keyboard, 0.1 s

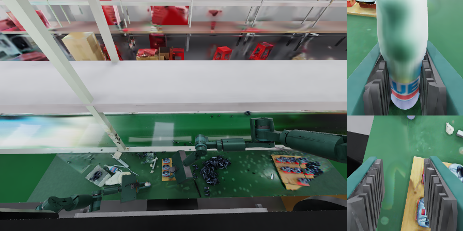R -13 782 189, -49 86 -12, -23 0 97, 25. L -185 953 161, 88 43 21, 23 -1 -97, 16. Base. Camera 992, 1 76 64, 100 -1 0

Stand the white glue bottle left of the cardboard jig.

L> f2 x3
